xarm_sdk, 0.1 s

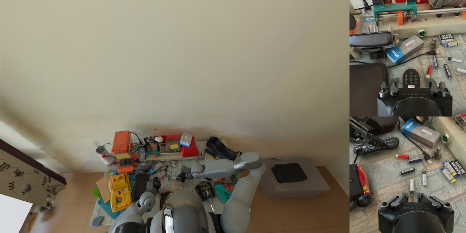R 370 -12 30, 19 46 -87, 92 -38 -1, 19. L 359 169 44, 65 -8 -76, -12 -99 0, 61. Camera -59 24 1286, 66 -4 -75, -7 -100 -1
right.set_servo_cartesian([369.7, -11.8, 30.3, -179.7, -30.0, 67.2])
right.set_gripper_position(159)
left.set_servo_cartesian([359.0, 168.7, 44.1, -179.9, -40.8, -7.2])
left.set_gripper_position(509)

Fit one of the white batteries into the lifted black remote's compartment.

right.set_servo_cartesian([370.2, -10.3, 27.5, -180.1, -29.8, 67.0])
right.set_gripper_position(149)
left.set_servo_cartesian([362.6, 169.9, 38.8, -179.7, -41.0, -7.4])
left.set_gripper_position(499)
